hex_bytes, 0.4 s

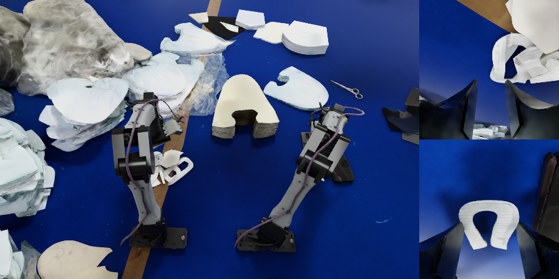R 424 936 498, 2 100 2, 100 -2 -5, 67. L -255 901 546, -2 100 5, 39 6 -92, 36. Camera 969, -1 84 54, 100 1 0

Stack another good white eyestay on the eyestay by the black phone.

8038028057F480B7FE7C28008097FE7F98077FF931
